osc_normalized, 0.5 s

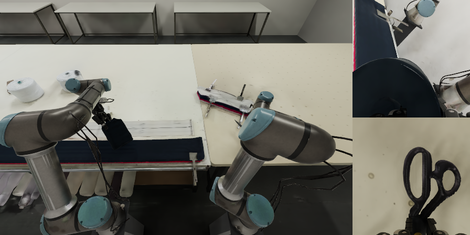R 508 -496 82, 0 0 -100, -51 86 0, 23. L 457 427 188, -65 -56 -51, -72 24 66, 41. Camera -123 8 940, 66 -1 -75, -1 -100 0

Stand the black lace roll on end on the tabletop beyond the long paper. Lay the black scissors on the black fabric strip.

[0.000, 0.000, -0.005, 0.000, 0.000, 0.000, 1.00, -0.003, 0.000, -0.006, 0.002, 0.003, 0.000, 0.98]
